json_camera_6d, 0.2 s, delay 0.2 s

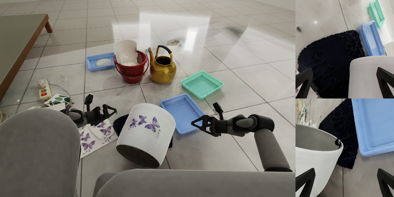R 244 133 708, -72 10 69, 67 38 64, 89. L -197 79 757, 63 -7 77, 69 -41 -60, 89. Base. Camera 745, 2 -69 -72
{"right": {"position": [0.244, 0.133, 0.708], "rotation": [0.198, -0.918, 0.344, 0.669, 0.383, 0.637], "gripper": 0.089}, "left": {"position": [-0.197, 0.079, 0.757], "rotation": [-0.357, -0.910, 0.212, 0.686, -0.409, -0.602], "gripper": 0.089}, "base": [0.000, 0.000, 0.000]}

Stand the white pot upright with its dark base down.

{"right": {"position": [0.211, 0.156, 0.688], "rotation": [0.225, -0.853, 0.472, 0.450, 0.520, 0.726], "gripper": 0.089}, "left": {"position": [-0.185, 0.088, 0.745], "rotation": [-0.448, -0.834, 0.322, 0.471, -0.526, -0.708], "gripper": 0.089}, "base": [0.000, 0.000, 0.000]}
